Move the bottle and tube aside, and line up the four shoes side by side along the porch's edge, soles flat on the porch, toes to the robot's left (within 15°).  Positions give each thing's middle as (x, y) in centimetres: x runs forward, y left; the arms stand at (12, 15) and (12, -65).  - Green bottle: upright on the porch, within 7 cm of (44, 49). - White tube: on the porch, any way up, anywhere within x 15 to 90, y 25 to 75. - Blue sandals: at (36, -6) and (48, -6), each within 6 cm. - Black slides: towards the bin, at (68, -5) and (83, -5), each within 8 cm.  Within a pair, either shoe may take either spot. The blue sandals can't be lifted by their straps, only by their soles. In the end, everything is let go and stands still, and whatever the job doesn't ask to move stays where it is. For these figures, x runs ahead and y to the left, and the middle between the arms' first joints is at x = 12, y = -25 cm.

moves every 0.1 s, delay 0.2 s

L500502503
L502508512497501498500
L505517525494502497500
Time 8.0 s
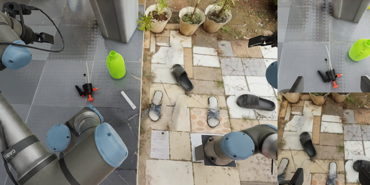C566 R619644367503588548600498497087 L389643378500587550600502496087

L510528539490504495500
L518540550488505496500
L528553559485506496500
L542565563484506498500
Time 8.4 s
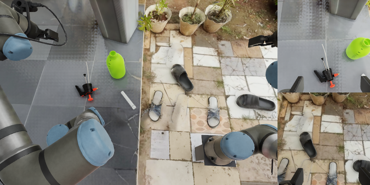C566 R619644367503588548600498497087 L391651387506591542600497493087

L556576563483506500500
L569585558484506503500
L577591549485507505500
L581592536486507506500
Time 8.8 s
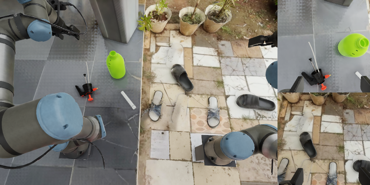C566 R619644367503588548600498497087 L407675410510597522599493487087

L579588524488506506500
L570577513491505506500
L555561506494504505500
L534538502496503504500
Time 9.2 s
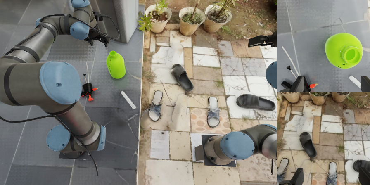C566 R619644367503588548600498497087 L436708422504600505598497479087

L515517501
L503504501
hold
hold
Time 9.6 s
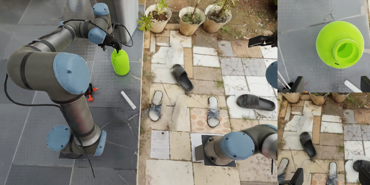C566 R619644367503588548600498497087 L447721423500600500597500476087

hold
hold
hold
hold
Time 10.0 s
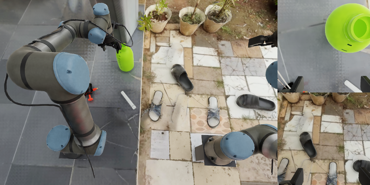C566 R619644367503588548600498497087 L447721423500600500597500476087

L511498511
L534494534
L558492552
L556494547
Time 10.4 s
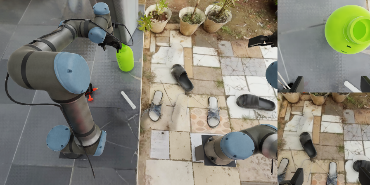C566 R619644367503588548600498497087 L449720426500600500597500476087

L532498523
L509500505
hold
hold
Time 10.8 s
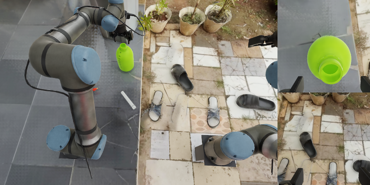C566 R619644367503588548600498497087 L465718440500600500597500476087

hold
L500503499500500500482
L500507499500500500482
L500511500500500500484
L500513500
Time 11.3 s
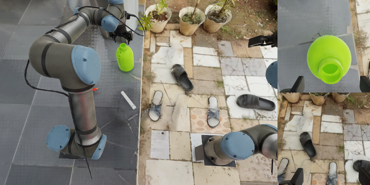C566 R619644367503588548600498497087 L465719439500600500597500476078

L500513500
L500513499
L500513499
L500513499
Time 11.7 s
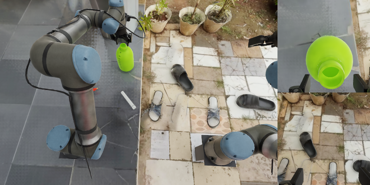C566 R619644367503588548600498497087 L465722439500600500597500476069

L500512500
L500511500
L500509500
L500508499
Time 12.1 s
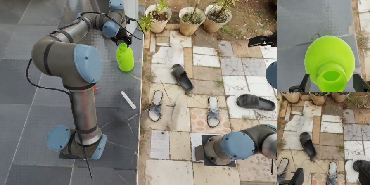C566 R619644367503588548600498497087 L465727439500600500597500476069

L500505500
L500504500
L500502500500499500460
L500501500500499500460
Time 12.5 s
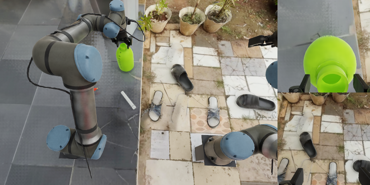C566 R619644367503588548600498497087 L465729439500600500597500476069

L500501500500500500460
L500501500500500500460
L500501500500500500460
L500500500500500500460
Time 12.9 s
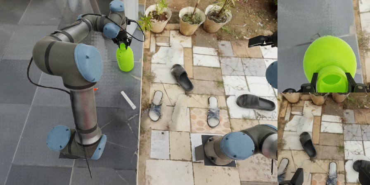C566 R619644367503588548600498497087 L465729439500600500597500477045

L500500500500500500460
hold
L500494500
L500488500
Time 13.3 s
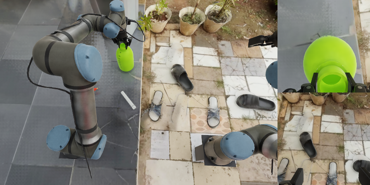C566 R619644367503588548600498497087 L465729439500600500597500477044

L500474500
L501463502
L501451501
L500445501
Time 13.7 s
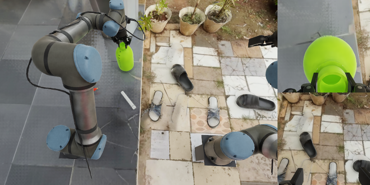C566 R619644367503588548600498497087 L465724439500600499597500477044

L497448500
L495456499
L495475499
L498487500
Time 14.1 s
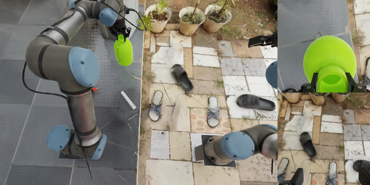C566 R619644367503588548600498497087 L465707439500600499597500477044

L499497501
L500497501
L500497501
L500497501
L500497501
L500498501
hold
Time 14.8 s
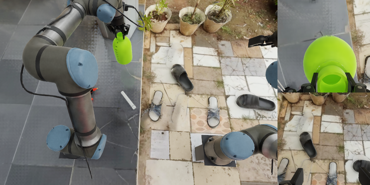C566 R619644367503588548600498497087 L464703438500600500597500477044

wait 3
L493500501
L475500503500497500490
L447500506500492500490
L419501505500488500490
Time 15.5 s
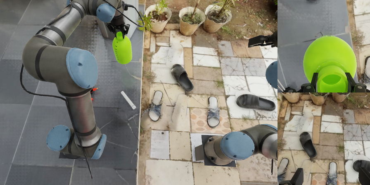C566 R619644367503588548600498497087 L463703439500600500597500477044

L395501502500485500490
L377502493500482500490
L364502482499479500490
L357504467499477500490
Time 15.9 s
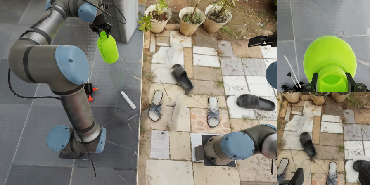C566 R619644367503588548600498497087 L432702440500600500600500492044

L357505453499476500490
L361507438500475500490
L371508426500475500490
L385509417500476500490
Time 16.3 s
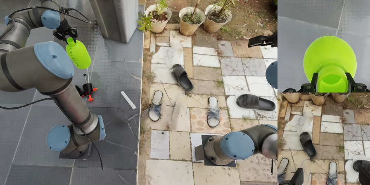C566 R619644367503588548600498497087 L387703430500600500598500518044

L401510413500477500490
L417511412500478500490
L433512415499480499490
L450511424499482499490
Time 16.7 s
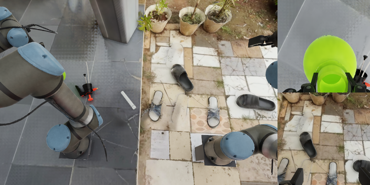C566 R619644367503588548600498497087 L339706398500600500587500550044

L464509436500486499490
L476508452500489500490
L487506470500494500490
L496504487499497500490
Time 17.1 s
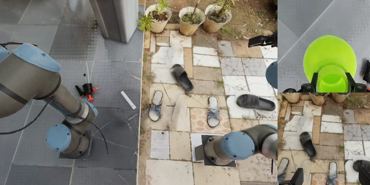C566 R619644367503588548600498497087 L321709371500600500574500567044

L500502497
hold
hold
hold
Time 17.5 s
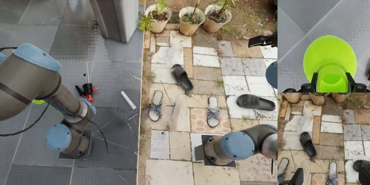C566 R619644367503588548600498497087 L319710366500600500571500570044

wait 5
L501506500
L501511500
L501516500
L501516499
L501517499
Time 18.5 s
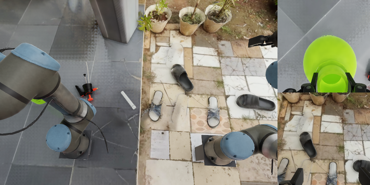C566 R619644367503588548600498497087 L319713366500600499571500570044

L501517499
L500517500
L500516500
L500516500
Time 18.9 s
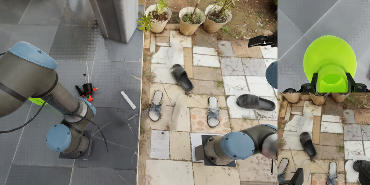C566 R619644367503588548600498497087 L319718366500600499571500570044

L501516499
L501515499
L501513499
L500511500
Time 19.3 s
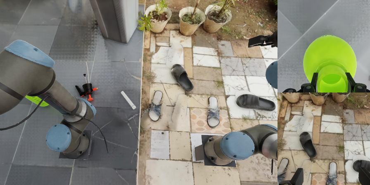C566 R619644367503588548600498497087 L319724366500600499571500570044

L500510500
L500508500
L501507499
L501505499
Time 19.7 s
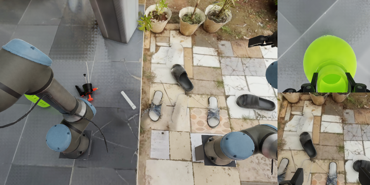C566 R619644367503588548600498497087 L319727366500600499571500570044

L501504499
L500502500501500499526
L501502499501500499526
L501501499500500499526
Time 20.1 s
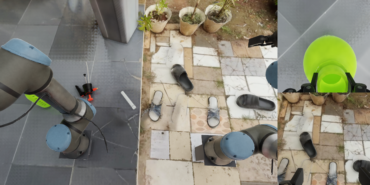C566 R619644367503588548600498497087 L319729366500600500571500570044

L502501499499500500519
L501495500500500500506
L500489500
L500477500
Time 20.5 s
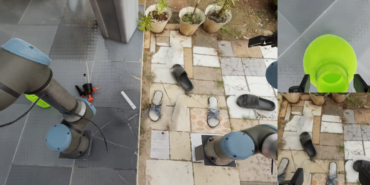C566 R619644367503588548600498497087 L319729366500600499571500570070

L499469500
L504459500500500500481
L508455500500500500481
L514459500500500500483
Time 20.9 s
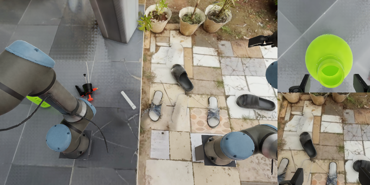C566 R619644367503588548600498497087 L320721366501600500571500570069

L516468500
L512483500
L504492500
hold
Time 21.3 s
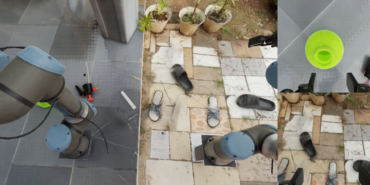C566 R619644367503588548600498497087 L324708366501600500571500570050

hold
L502501503
L509507511
L521515523
L535525534500502500500
L549532543
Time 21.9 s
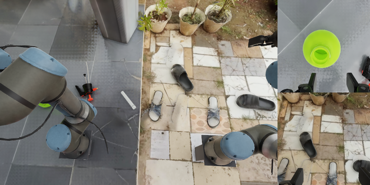C566 R619644367503588548600498497087 L327708368500600500571500570050

L563538548500503500500
L578543549
L591547546500503500500
L604551539
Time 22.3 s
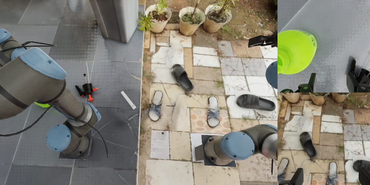C566 R619644367503588548600498497087 L345720384500600500573500569050

L614553529500503500500
L622554516500503500500
L625553502500504500500
L625551487500503499500
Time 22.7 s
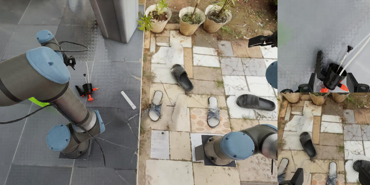C566 R619644367503588548600498497087 L377735397500600500574500567050

L620549473500503499500
L612546461
L601542451499503500500
L588538446
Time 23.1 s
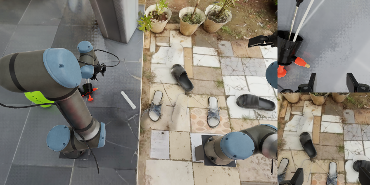C566 R619644367503588548600498497087 L427756393500600501578499563050

L574532444499503500500
L560528447
L546521454
L532516464500501500500
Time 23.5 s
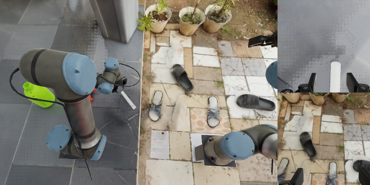C566 R619644367503588548600498497087 L459769375500600500579500561050

L519510477
L508505489
L502502497
hold
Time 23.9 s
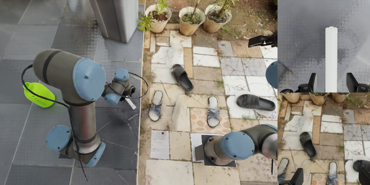C566 R619644367503588548600498497087 L470774363500600500580499560050

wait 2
L500503499
L500506500499500501500
L500509500
L500509501
L500510501
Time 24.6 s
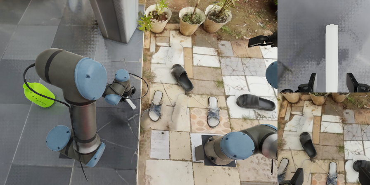C566 R619644367503588548600498497087 L470776363500600500580500560050

L500511501
L501510501
L500509501
L500507501
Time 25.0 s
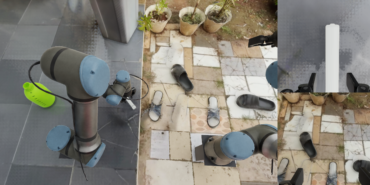C566 R619644367503588548600498497087 L470780363500600499580501560050

L500506500
L500504500
L500502501
L500501501500501500460
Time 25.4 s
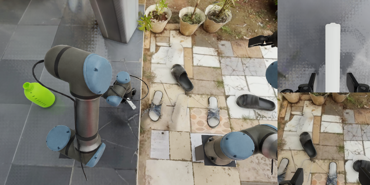C566 R619644367503588548600498497087 L470782363500600499580501560050

L500500501500501500460
L500500500500501500460
L500500500500500500467
L500500500500500500478
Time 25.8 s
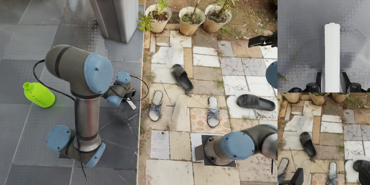C566 R619644367503588548600498497087 L470783363500600499581501559027

L500499501500500500478
L500499500500500500478
hold
L500494500
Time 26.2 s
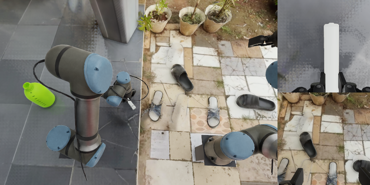C566 R619644367503588548600498497087 L470783363500600499581501559022

L500488500
L499475500
L499466500
L491456505500498500490
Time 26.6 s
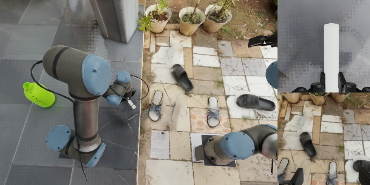C566 R619644367503588548600498497087 L470780363500600499581501559022

L483453509500497500490
L473453515500496500490
L470456516500497500490
L472464516500497500490
